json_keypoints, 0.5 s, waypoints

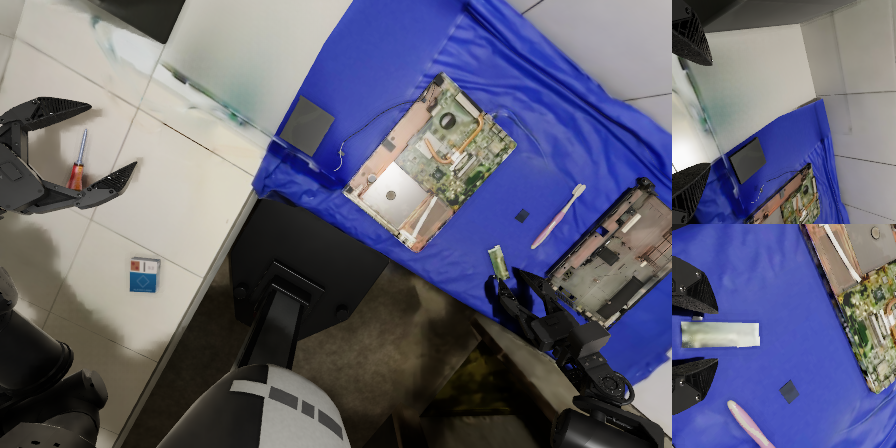R 403 -365 53, 29 41 -87, 82 -57 0, 46. L 275 436 239, 75 -33 -58, -41 -91 -1, 92. Camera 433 153 709, -21 -14 -97, 54 -84 0
{"right": {"points": [368.6, -414.4, 156.9, 375.9, -346.3, 53.1, 430.1, -384.0, 53.1]}, "left": {"points": [184.9, 475.1, 308.1, 251.8, 384.4, 238.4, 297.7, 487.0, 239.6]}}

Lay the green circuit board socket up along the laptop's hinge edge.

{"right": {"points": [366.8, -411.8, 111.7, 374.2, -344.1, 7.3, 428.9, -383.4, 7.4]}}
